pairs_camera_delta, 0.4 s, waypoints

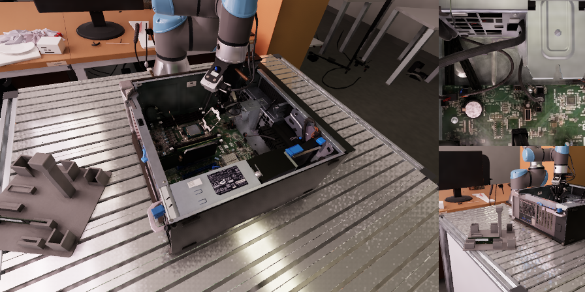R 7 -116 669, -13 66 74, 45 71 -55, 0. Camera 485, 12 -65 -75

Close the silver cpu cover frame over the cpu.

position x=-56 y=+8 z=-34 grip=+1
